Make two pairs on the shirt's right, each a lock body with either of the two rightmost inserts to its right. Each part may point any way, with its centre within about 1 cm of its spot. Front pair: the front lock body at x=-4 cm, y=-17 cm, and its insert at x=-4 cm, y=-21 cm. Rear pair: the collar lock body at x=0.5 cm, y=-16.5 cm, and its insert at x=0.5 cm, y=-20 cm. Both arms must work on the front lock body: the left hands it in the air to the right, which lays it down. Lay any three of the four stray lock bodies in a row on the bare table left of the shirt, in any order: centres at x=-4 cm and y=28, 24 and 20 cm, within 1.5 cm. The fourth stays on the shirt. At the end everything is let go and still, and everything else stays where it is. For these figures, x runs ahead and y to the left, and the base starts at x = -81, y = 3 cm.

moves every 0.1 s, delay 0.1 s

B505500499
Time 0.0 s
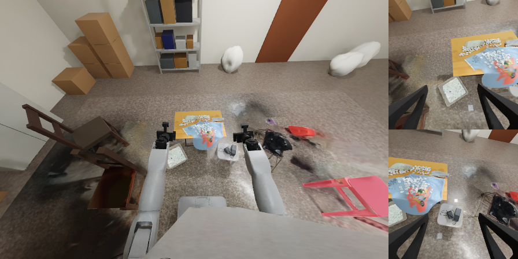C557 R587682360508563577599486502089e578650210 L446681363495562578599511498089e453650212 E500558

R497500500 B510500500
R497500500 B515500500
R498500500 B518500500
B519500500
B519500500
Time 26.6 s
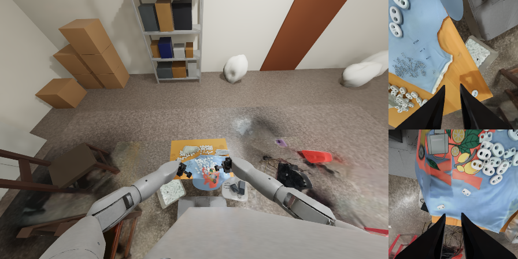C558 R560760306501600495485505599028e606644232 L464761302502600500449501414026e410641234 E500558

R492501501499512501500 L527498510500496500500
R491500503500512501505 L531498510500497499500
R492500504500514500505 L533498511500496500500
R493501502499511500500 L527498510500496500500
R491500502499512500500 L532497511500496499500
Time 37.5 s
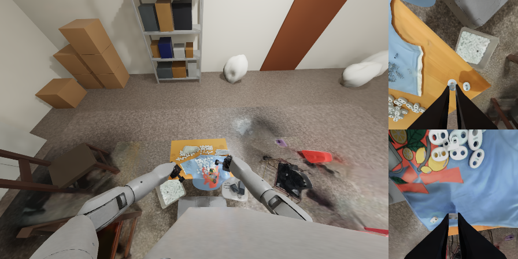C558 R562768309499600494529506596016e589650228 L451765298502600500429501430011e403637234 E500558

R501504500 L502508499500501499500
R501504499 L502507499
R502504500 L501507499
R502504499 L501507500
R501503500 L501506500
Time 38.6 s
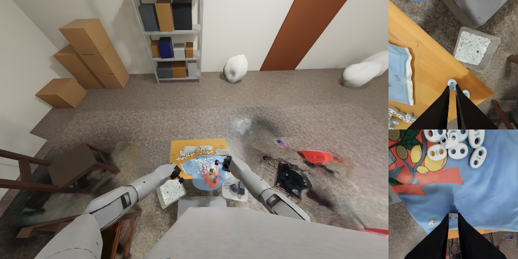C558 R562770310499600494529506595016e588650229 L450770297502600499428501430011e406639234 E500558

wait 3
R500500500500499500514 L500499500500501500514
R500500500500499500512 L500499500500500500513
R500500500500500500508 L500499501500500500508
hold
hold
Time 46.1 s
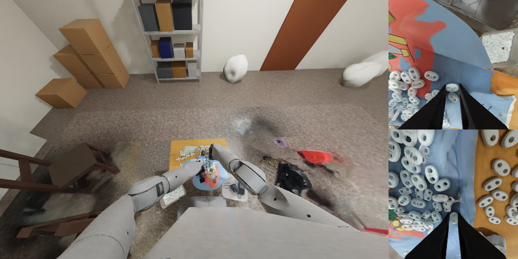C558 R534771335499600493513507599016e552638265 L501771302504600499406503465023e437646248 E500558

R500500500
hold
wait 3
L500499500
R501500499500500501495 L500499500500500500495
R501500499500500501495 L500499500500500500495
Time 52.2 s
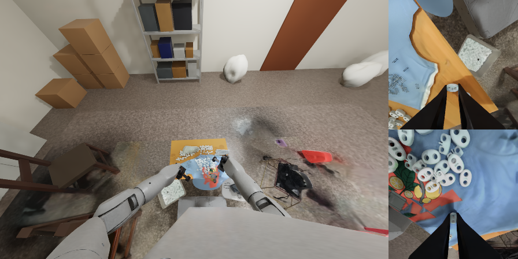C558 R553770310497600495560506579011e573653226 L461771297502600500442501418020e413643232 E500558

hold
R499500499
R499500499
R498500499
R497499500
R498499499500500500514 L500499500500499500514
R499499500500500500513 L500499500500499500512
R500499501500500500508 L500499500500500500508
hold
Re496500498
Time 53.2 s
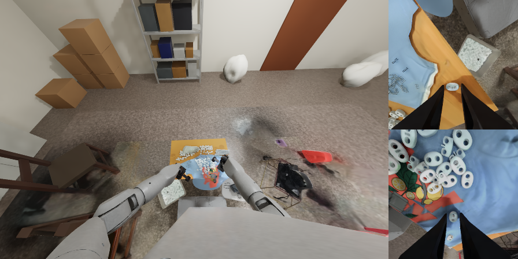C558 R553770310497600495560506580023e573653226 L461771297502600500442501419030e413643232 E500558

Re496501497
R496493499 L500494500
R499487499 L500488500
R502478499499502503500 L504480500500498500500
R506472500498503504500 L506475500500495500500
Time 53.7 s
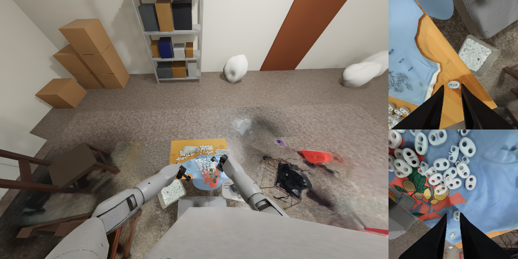C558 R551766310495600494560508579023e573654224 L462768297502600500442501418030e412643232 E500558

R507475500496505509500 L518480500501490500500
R507481500494507513500e505500496 L529488500500486500500
R508485501493509514500e500500499 L539495498499484499500
R505487501494509514500 L546498497500484499500
R500492500496505510500 L533499497500489499500
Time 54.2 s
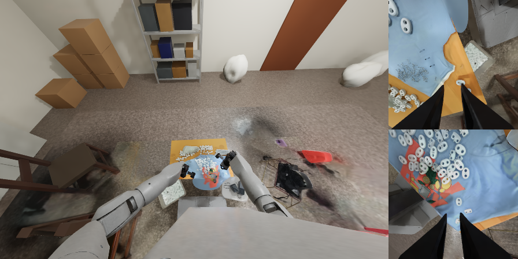C558 R553756309475596485566528570023e578653222 L471761299500600501462501408030e414644230 E500558

R501493499495504509505 L531500497499489499500
R503490499493507513505 L532499499499485500500
R505493500495506509500 L524500500500488500500
R510492504496506508500 L532500497499489499500
R505489503494507512500e497499507 L535500498499485500500
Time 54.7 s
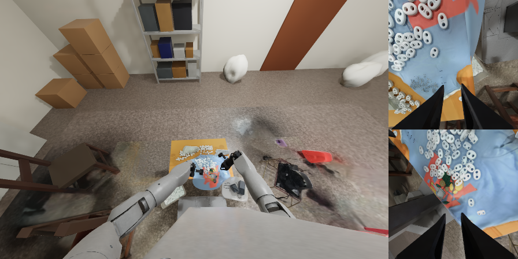C558 R551752307455587479564548560027e579653223 L486760299500600501483501401030e426649228 E500558

R504492501495505510500e495500506 L526499500500488500500
R504494501496506509500 L533499499500489499500
R500490499494506513500 L533500498500485499500
R500493499495505510500 L525500499500488500500
R505494502495505508500 L528501496499491499500
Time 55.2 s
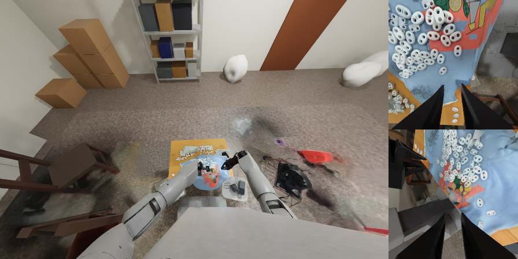C558 R551748306436573476557566548027e579653226 L499759301500600502507502400030e438652227 E500558

R504491503495506510500 L525502498499490499500
R505491503495506509500 L521504499499490500500e533505490
R505496502498504505500 L515502497499495500500e525503490
R504496500497504506505 L514506493499497500500
R503494500496505508505 L510510493499497499500
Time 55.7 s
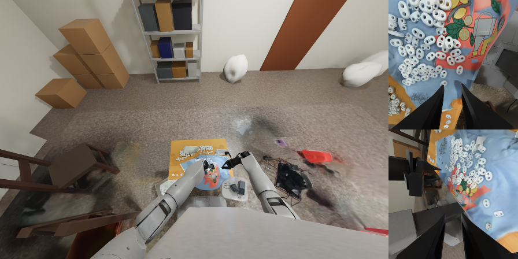C558 R551744306424561477551577539028e580652229 L509760302500600502520502402030e451654225 E500558

R504494501496504508500 L505511497500497500500
R503494501497503506500e509497506 L503508499
R503496503498503504500e511497503 L504505499499499500500
R508496501497503504500 L504503500e514500495
R507495500496505507500 L502504501e515501494
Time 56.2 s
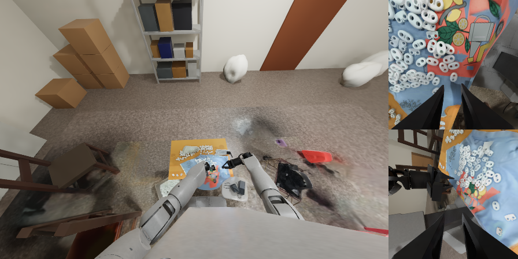C558 R551741306416550479542585531031e582651231 L510764300499600501524501403030e456654224 E500558

R504492500495505509500 L503506499
R504495501496504507500 L504506493
R503498502498502503500 L501504495
R503498504e507498502
R502498503e507498500
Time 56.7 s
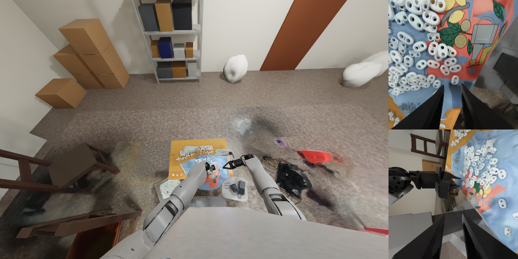C558 R552739306410539481534591523031e583651233 L510765300500600501524501403030e459654223 E500558

R506501501
R506501501
hold
hold
hold
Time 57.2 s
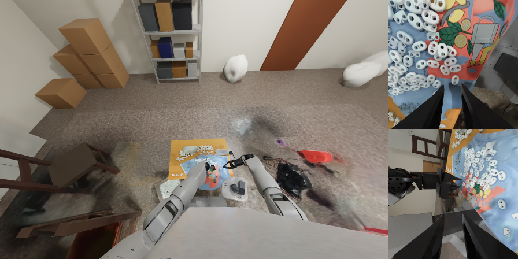C558 R552739306410539481535591523031e584650233 L510766300500600501524501403030e460654223 E500558

L501502499500501500500
L501505499500503500500
L501507498500503500500
L501507498500503500500
L501503501
L501502502
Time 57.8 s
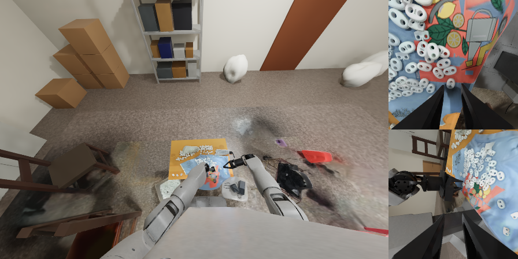C558 R553739306410539482535591523031e584650233 L510769298500600500520500402030e460654223 E500558

L501502502
L501503501
L501502502e507500498
L501500502501501500495e506500498
L502499500500501500495
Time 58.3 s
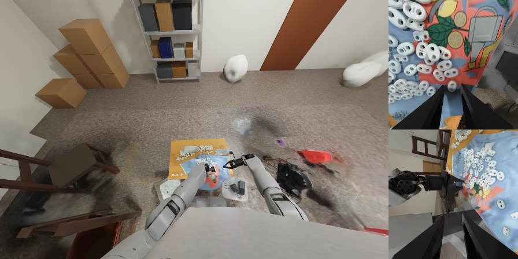C558 R553739306410539482535591523031e584650233 L510770300500600501520501402030e462654224 E500558

L502500498500500500492
L502500498500500500492
L502499499500500500492
L501499500500500500495
hold
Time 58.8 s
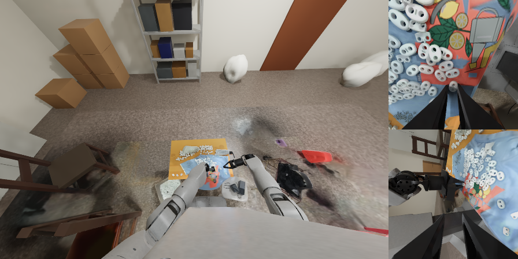C558 R553739306410539482535591523031e584650233 L510770299500600501519501402017e463654224 E500558

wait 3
L500501500
hold
L501501500
L500502499
L499502499
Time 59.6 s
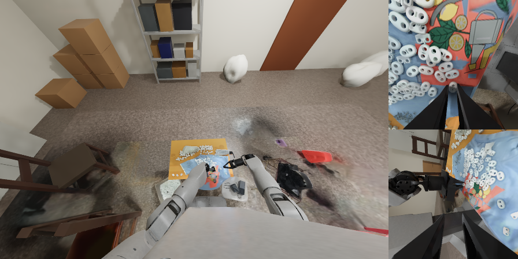C558 R553739306410539482535591523031e584650233 L511770299500600501519501402016e463654224 E500558

L499502499
L499502499
L500502498
L500502498
L500503497
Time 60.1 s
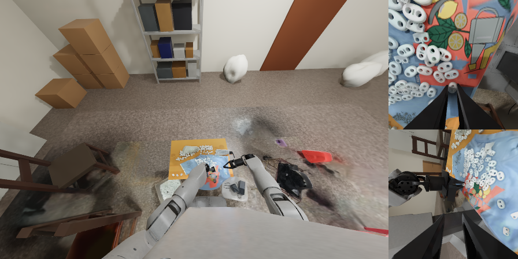C558 R553739306410539482535591523031e584650233 L511771299500600501519501402016e463654224 E500558

L500503497
L500500500
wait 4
L500499499
L500499499500500500495
L500500500500500500495
L500501499500500500494
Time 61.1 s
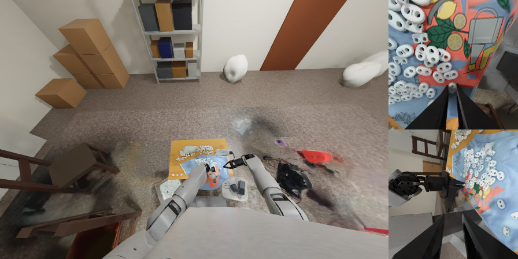C558 R553739306410539482535591523031e584650233 L511771299500600501519501402013e463654224 E500558

L500500500501500500495
L500499501501500500495
L500500500500500500495
L500500500500500500495
L500495500500500500506
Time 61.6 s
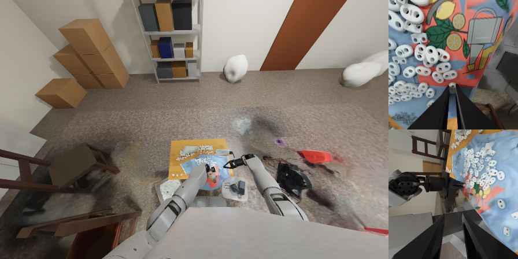C558 R553739306410539482535591523031e584650233 L511771299500600501519501402011e463654223 E500558

L500490500
L500486499
L498484500
L497485500
L497488500
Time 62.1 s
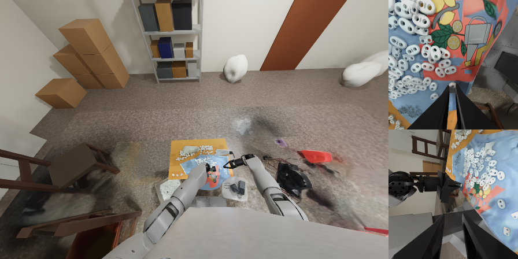C558 R553739306410539482535591523031e584650233 L511765299500600501519501402011e460654221 E500558

L498493499e501500494
L499498499e504500495
L501500497
L504500498
L503499499
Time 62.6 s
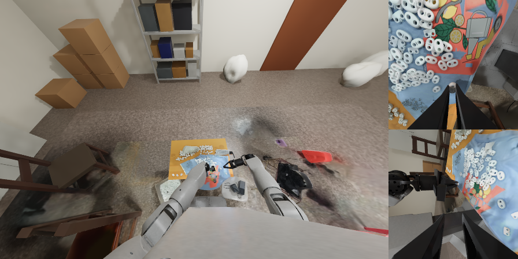C558 R553739306410539482535591523031e584650233 L509763299499600502520502402011e459654219 E500558

L502499500
hold
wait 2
R500499500 L501498500500500497500
R500498500499501502500 L501496501500500495500
R500497500498502504500 L501492502501501490500
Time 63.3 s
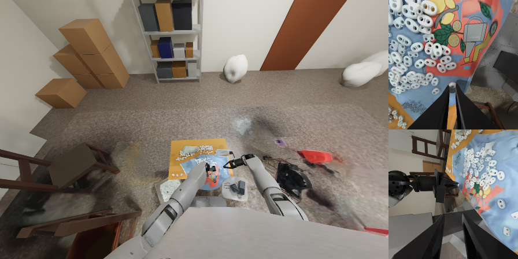C558 R553739306410539482535591523031e585650233 L512763299502600501519501402011e458654219 E500558

R500496499497503505500 L499490502502501486500
R499493500496504507500e508497503 L496489502502501483500
R500492500496505509500e510497505 L496490501502502482500
R506493498495504508500 L497489501502502482500
R505492499495505509500 L498488502502501483500
